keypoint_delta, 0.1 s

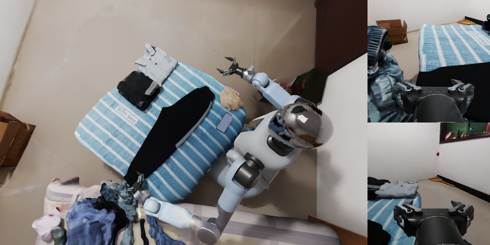R 267 1253 692, -79 25 56, 57 0 82, 103. L -346 1392 -79, -60 60 52, 65 -1 76, 103. Camera 1414, 1 98 21, 100 -1 0

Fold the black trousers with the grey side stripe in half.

R500500500 L501508496473503468526501527
